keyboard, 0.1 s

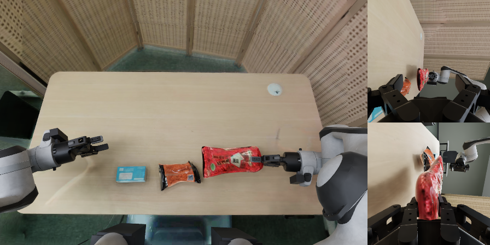R 286 796 144, -97 23 8, -23 -97 1, 25. L -291 709 192, 94 14 30, 13 -99 5, 85. Camera 903, 0 93 36, 100 0 0

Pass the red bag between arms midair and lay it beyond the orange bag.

R> d2 f3 s1 x25
